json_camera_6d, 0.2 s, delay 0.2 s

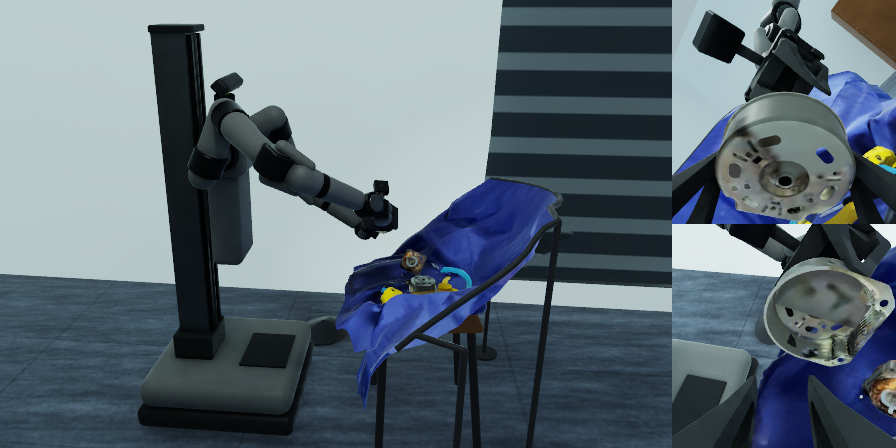R 114 -2 1853, -15 19 97, 99 5 14, 31. L 134 -17 1928, 0 4 -100, -58 81 3, 77. Camera 830, 0 -94 -34
{"right": {"position": [0.114, -0.002, 1.853], "rotation": [0.025, -0.981, 0.193, 0.988, 0.053, 0.143], "gripper": 0.031}, "left": {"position": [0.134, -0.017, 1.928], "rotation": [-0.814, -0.580, -0.026, -0.581, 0.814, 0.033], "gripper": 0.077}}

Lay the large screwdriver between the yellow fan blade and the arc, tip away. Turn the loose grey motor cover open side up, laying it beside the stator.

{"right": {"position": [0.107, -0.007, 1.857], "rotation": [0.119, -0.986, 0.117, 0.987, 0.130, 0.091], "gripper": 0.031}, "left": {"position": [0.132, -0.015, 1.925], "rotation": [-0.814, -0.580, -0.016, -0.580, 0.813, 0.042], "gripper": 0.060}}
